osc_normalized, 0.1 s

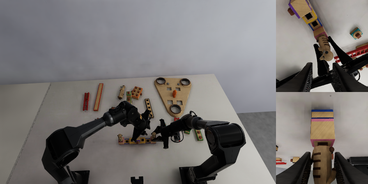R 205 -117 75, -1 71 -71, -100 0 2, 32. L 203 -69 178, -1 -36 -93, 86 -48 17, 27. Camera -96 -35 887, 62 0 -79, -3 -100 -3

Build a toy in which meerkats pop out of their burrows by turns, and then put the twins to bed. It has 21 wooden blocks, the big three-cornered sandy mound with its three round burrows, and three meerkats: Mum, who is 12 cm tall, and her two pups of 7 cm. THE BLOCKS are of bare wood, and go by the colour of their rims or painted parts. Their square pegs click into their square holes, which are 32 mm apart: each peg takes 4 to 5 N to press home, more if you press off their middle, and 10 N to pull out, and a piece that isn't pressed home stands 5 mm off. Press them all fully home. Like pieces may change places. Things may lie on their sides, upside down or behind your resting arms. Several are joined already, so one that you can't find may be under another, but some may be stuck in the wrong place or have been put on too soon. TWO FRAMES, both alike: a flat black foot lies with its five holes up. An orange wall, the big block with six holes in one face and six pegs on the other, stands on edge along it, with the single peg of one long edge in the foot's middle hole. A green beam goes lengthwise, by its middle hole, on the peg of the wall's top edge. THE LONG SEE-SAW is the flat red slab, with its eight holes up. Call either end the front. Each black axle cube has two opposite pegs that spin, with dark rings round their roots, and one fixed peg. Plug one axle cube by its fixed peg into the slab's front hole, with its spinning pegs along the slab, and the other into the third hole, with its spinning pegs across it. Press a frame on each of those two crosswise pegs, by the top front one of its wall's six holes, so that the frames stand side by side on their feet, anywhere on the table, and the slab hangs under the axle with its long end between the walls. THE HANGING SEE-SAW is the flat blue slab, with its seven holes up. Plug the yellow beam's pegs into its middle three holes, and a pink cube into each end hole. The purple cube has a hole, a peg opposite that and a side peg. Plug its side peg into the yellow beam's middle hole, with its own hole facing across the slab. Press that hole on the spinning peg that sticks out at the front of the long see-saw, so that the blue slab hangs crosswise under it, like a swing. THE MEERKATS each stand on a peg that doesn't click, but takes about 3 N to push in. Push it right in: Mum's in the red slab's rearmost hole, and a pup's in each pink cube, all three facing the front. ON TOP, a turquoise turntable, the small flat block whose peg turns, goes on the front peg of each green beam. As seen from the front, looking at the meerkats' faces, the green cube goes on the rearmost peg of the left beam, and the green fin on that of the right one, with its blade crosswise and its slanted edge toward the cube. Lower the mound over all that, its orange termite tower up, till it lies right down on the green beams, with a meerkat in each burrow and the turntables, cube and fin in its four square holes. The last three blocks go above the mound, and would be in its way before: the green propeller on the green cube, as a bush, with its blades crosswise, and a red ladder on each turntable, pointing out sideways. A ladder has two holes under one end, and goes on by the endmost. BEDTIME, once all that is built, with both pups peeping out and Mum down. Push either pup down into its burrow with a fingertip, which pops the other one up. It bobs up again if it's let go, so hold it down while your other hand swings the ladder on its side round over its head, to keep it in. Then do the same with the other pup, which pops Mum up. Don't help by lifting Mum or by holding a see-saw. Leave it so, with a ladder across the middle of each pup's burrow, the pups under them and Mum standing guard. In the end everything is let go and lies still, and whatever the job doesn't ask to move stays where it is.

[-0.001, -0.006, -0.010, -0.014, -0.002, -0.002, 1.00, 0.000, 0.000, 0.000, 0.000, 0.000, 0.000, 0.46]
